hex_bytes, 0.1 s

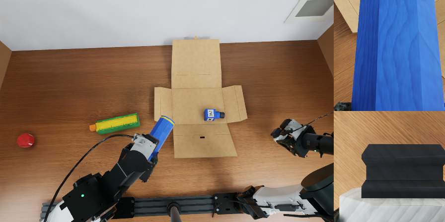R 447 719 175, -34 86 37, 70 -3 71, 53. L -63 612 106, 36 72 60, 85 0 -52, 53. Camera 797, -1 93 37, 100 1 0

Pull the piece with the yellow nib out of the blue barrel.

7DB7F484C800800800E0373F81B89681180E7EEDFD
